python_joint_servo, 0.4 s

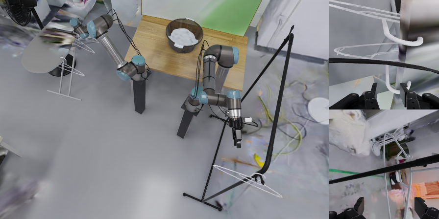R joints -65 -106 103 -152 -78 99, -426 -691 566, -72 -55 -43, -49 -4 87, 87. L joints 168 -40 83 -166 -115 -303, 148 1104 20, 51 40 -76, -31 91 27, 44. Camera -1050 -474 1805, 43 18 -89, 52 -85 8
right.servo_j([-1.142, -1.851, 1.806, -2.644, -1.367, 1.736])
right.gripper.move(0.087)
left.servo_j([2.929, -0.698, 1.451, -2.898, -1.999, -5.284])
left.gripper.move(0.044)

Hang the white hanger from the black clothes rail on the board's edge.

right.servo_j([-1.218, -1.681, 1.776, -2.915, -1.405, 1.988])
